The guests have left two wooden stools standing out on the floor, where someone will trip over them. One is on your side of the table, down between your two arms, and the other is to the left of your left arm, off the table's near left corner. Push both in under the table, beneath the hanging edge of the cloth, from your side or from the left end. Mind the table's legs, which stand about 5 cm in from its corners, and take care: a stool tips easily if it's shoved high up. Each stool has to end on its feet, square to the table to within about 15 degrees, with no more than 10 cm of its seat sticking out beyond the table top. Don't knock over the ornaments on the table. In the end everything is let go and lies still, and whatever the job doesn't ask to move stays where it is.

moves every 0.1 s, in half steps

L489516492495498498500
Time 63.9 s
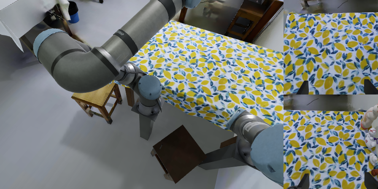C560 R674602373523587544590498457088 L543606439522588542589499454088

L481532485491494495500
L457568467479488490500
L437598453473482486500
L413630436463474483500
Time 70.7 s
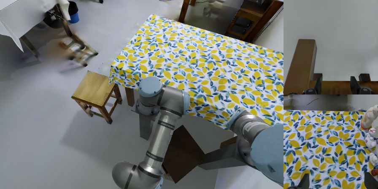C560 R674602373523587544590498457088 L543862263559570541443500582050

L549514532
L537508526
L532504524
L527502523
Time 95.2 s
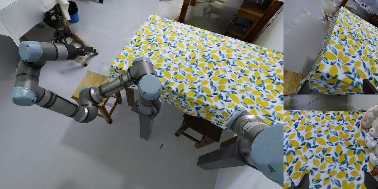C560 R674602373523587544590498457088 L428652403545562564587455482086

L301662491508496449500
L308670490510496448500
L317680490512496447500
L325686488514496446500
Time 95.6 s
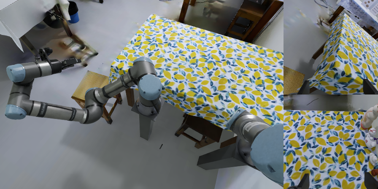C560 R674602373523587544590498457088 L404671401556549567576438481086

L336696487519494444500
L343702488520492441500
L353708486525488437500
L359712485529484432500
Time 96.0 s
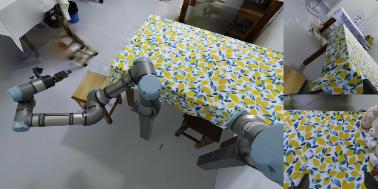C560 R674602373523587544590498457088 L383694400563528572560423478086

L370712484534478428500
L376712483536472424500
L380700483537462422500
L384686481536456420500
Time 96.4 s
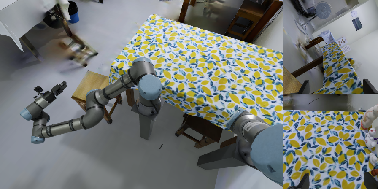C560 R674602373523587544590498457088 L367719397559497581536412470086

L390664480532446420500
L396648480527442420500
L400634478520438419500
L401624475514434420500
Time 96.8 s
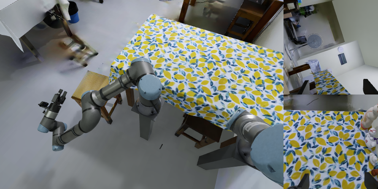C560 R674602373523587544590498457088 L354737395532470590513407465086

L406620473504432418500
L413620472495432418500
L427624469485436416500
L439630466478440415500
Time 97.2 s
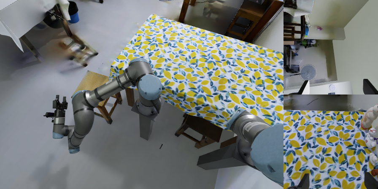C560 R674602373523587544590498457088 L342752392494466594490407465086

L463638465469448415500
L481644462464454413500
L513650463457462412500
L540652463453470409500
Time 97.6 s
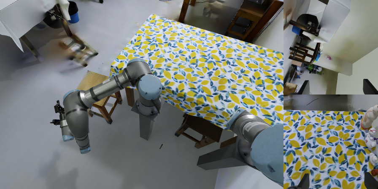C560 R674602373523587544590498457088 L338767388468483593467410472086

L575650461449480409500
L604648462448488408500
L645640464445500407500
L676630465445508407500
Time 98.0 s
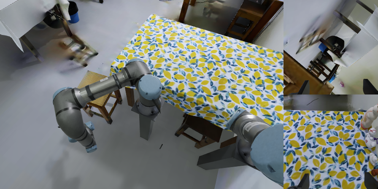C560 R674602373523587544590498457088 L348787383460521589433427487086

L701612459446516408500
L719598455447522410500
L731580444448528412500
L739564438448532412500
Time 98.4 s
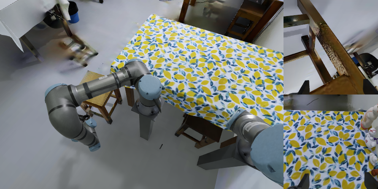C560 R674602373523587544590498457088 L372800378481552583410457507086

L728550433451534419500
L712540429455536426500
L669536444465530442500
L629536459473524458500
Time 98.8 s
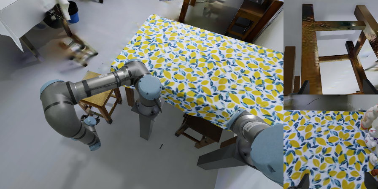C560 R674602373523587544590498457088 L398806370511568572404489525086

L582526473482516473500
L547518486490508485500
L523510493494504492500
L513506498
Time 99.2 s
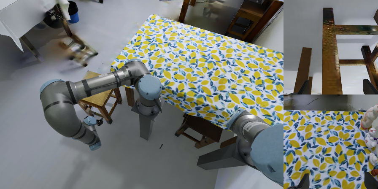C560 R674602373523587544590498457088 L405809367520571568405499530086

L507504501
L503504501
L503504501
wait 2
L507512510500502500500
L513522518
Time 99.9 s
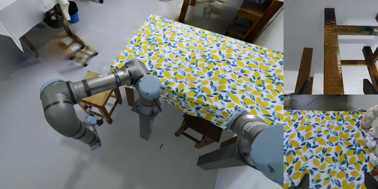C560 R674602373523587544590498457088 L406809368521571567405500530086

L520536532500506500500
L528548544500508500500
L531554558500506500493
L534558570500506500493
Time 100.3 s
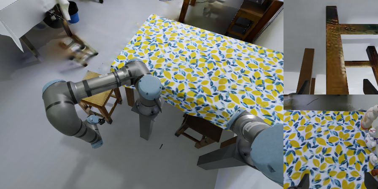C560 R674602373523587544590498457088 L409814372523571566406500533086

L533550573500504500484
L531540572500502500484
L526528561500502500479
L518518551500500500481
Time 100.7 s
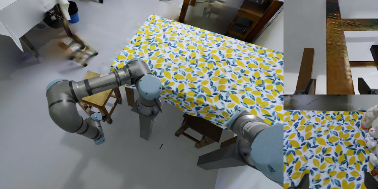C560 R674602373523587544590498457088 L413819380524571566406500534071

L513510536500500500478
L509506522500500500480
L504504513500500500488
L504502507502500499491
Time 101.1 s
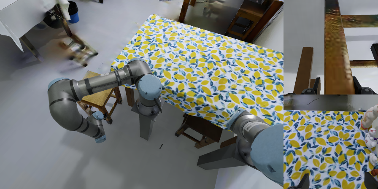C560 R674602373523587544590498457088 L413820384523571566406500534052

L507502505
L506502504
L504502505
L504502503
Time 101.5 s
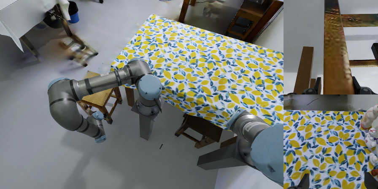C560 R674602373523587544590498457088 L414820384524571566406500534051

hold
hold
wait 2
L503500501500500500460
L503500501500500500460
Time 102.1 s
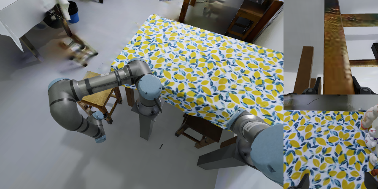C560 R674602373523587544590498457088 L414820384524571567406500534051

L503500501500500500460
hold
L503500501500500500460
L503500501500500500460
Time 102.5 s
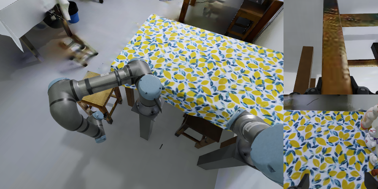C560 R674602373523587544590498457088 L414820384524571567406500534045

L503500501500500500460
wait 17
L504496500500504500490
L504490500500508500490
L504484500500514500490
L503476501499518498490
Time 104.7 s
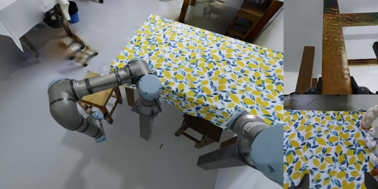C560 R674602373523587544590498457088 L414820384525571566407500536046

L497474499500516500490
L495474498498516501490
L488480495499514503490
L485486492499514503490
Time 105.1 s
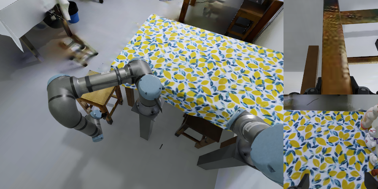C560 R674602373523587544590498457088 L415817384530571564409501542046

L479490488501516502490
L472492485501518502490
L467494483500520500490
L464494482500522500490
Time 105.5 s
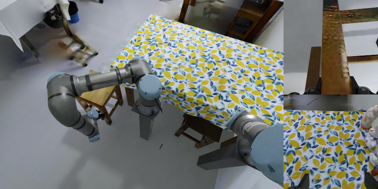C560 R674602373523587544590498457088 L413817383535570562413500549047

L464494482498522501490
L464496482498522501490
L463496483499522503490
L463496483501522502490
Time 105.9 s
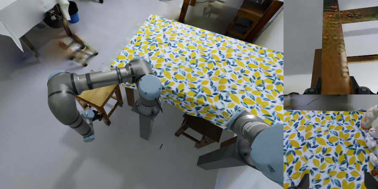C560 R674602373523587544590498457088 L409817381540571558417501556048

L463494483501522502490
L461494484501522502490
L461494484501522502490
L462494485500522500490
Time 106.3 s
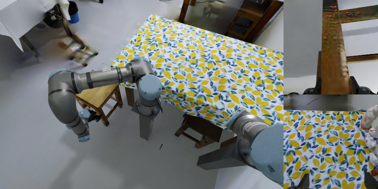C560 R674602373523587544590498457088 L405817379545571555423500564048

L462496485498522501490
L463496487500522500490
L465498488500522500490
L465498488500522500490
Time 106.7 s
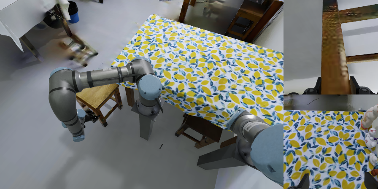C560 R674602373523587544590498457088 L401816377550571550429500570049

L465498488500522500490
L465498488500522500490
L464498491500522500490
L464498491501522502490
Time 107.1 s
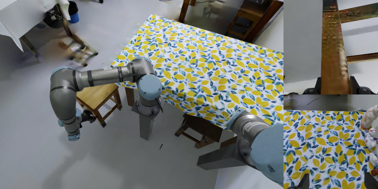C560 R674602373523587544590498457088 L397817376554571546435500576049

L462498492501520502490
L462498492501520502490
L462496492500518500490
L463496493500518500490
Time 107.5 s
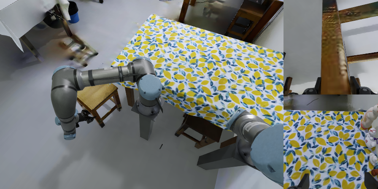C560 R674602373523587544590498457088 L393817375558571541442500581049

L463496493500518500490
L463496493500516500490
L462498494498516501490
L462498494498516501490
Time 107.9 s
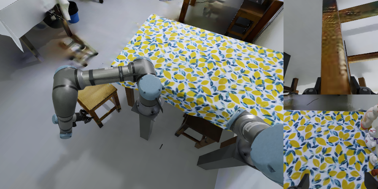C560 R674602373523587544590498457088 L389816374560570537447500585050

L462498496498516501490
L462498496500516500490
L462496496500518500490
L461496497501518502490
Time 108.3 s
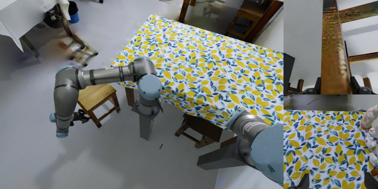C560 R674602373523587544590498457088 L385817374562571533452500588050

L462496499501518502490
L462496499501516502490
L462496499500516500490
L462498499500516500490
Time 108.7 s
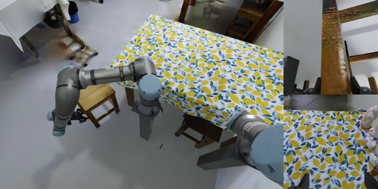C560 R674602373523587544590498457088 L380817374565571529459500591050

L461496502500516500490
L461496502500516500490
L461496502500516500490
L461496502500516500490
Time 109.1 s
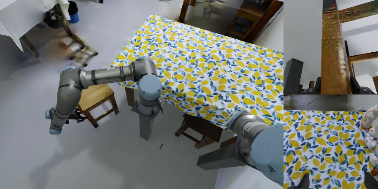C560 R674602373523587544590498457088 L376817374567570525465500594050

L462496503500518500490
L462496503500518500490
L462496503501518502490
L462496505501516502490
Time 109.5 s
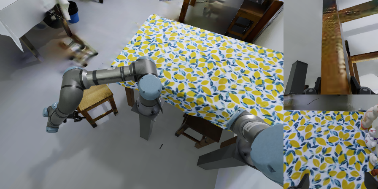C560 R674602373523587544590498457088 L372817375568570520472500596050

L462496505501516502490
L462496505500516500490
L461496506498516501490
L461496508498516501490
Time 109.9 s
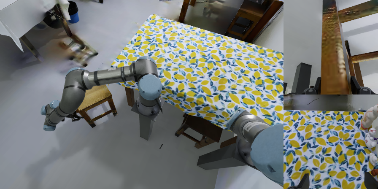C560 R674602373523587544590498457088 L368817375569570515478500598050

L461496508498516501490
L461496508500516500490
L466496508500516500490
L468496507501514502490
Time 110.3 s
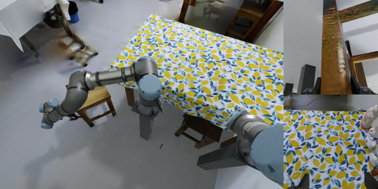C560 R674602373523587544590498457088 L364817376570570511485500599050

L476496505501512502490
L484496503501508502490
L490496503
L494496501
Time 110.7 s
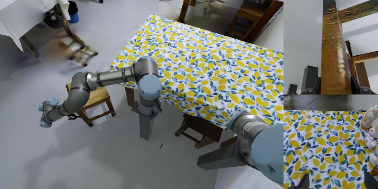C560 R674602373523587544590498457088 L362817377570571508488500599051

L494496501
L496496500
L496496500
L496494500
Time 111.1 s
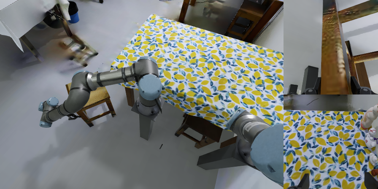C560 R674602373523587544590498457088 L362817377570571508489500599051

L496494500
L496494500
L496494500
L496494500
L496496500
L496496500
L496496500500502500490
L494496496500504500490
L495498494500508500490
L496500491500510500490
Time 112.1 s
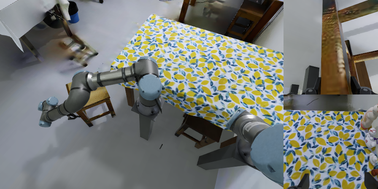C560 R674602373523587544590498457088 L361816377570571507490500600051

L497500488500514500490
L497502488500516500490
L497502488500518500490
L497502488500518500490
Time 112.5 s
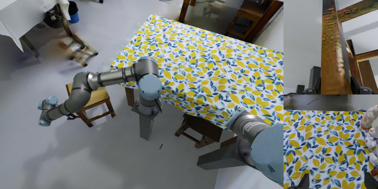C560 R674602373523587544590498457088 L360816376571571503497500600051

L497502490500516500490
L497502490500514500490
L498502492498504501490
L500502496498494501490
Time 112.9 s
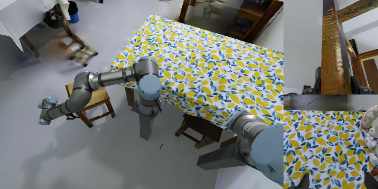C560 R674602373523587544590498457088 L360816375571571499502499600051

L501502497498486501490
L499502498500480500490
L496500502500476500490
L497500504500474500490
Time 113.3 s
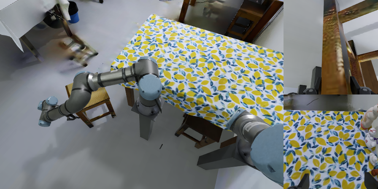C560 R674602373523587544590498457088 L360816374571571503496500600049

L497500504500474500490
L498500505500474500490
L498500505500474500490
L498500505501472502490
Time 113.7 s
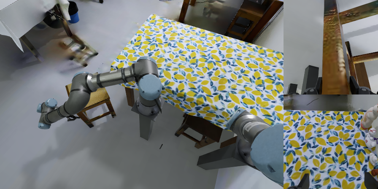C560 R674602373523587544590498457088 L360816374570571510486500599047

L498502505501478502490
L500502504501484502490
L500502504500490500490
L500502504
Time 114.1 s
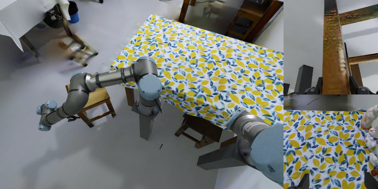C560 R674602373523587544590498457088 L360816374569571515479500598046

L500502504
L500502504
hold
hold
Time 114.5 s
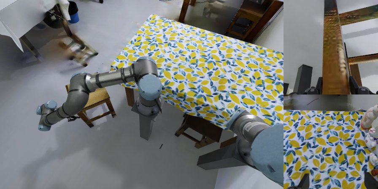C560 R674602373523587544590498457088 L360816374569571515478500598046

hold
hold
hold
hold
L501502502500500500515
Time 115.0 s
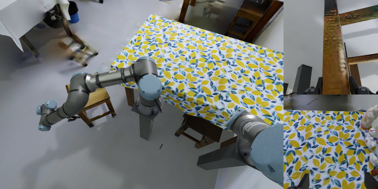C560 R674602373523587544590498457088 L360816375569571515478500597046

L500502500500500500516
L501502502500500500516
L501502502500500500515
L500502500501500502515
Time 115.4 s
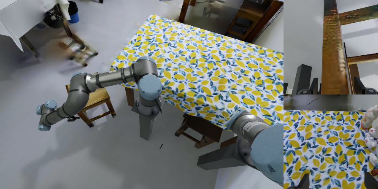C560 R674602373523587544590498457088 L360816375569571516478500597062

hold
hold
hold
L496498497
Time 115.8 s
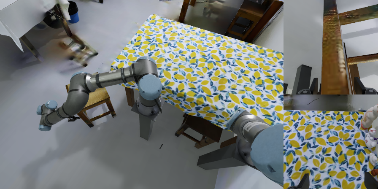C560 R674602373523587544590498457088 L360816375569571516478500597062

hold
hold
hold
L504502498500494500509
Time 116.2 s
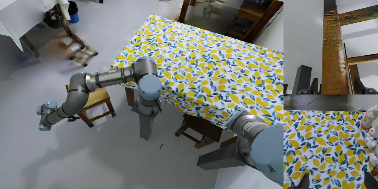C560 R674602373523587544590498457088 L360816375568571516478500597062

L508506498500486500509
L513510498499476498509
L517514498499468498509
L520514499499466498496
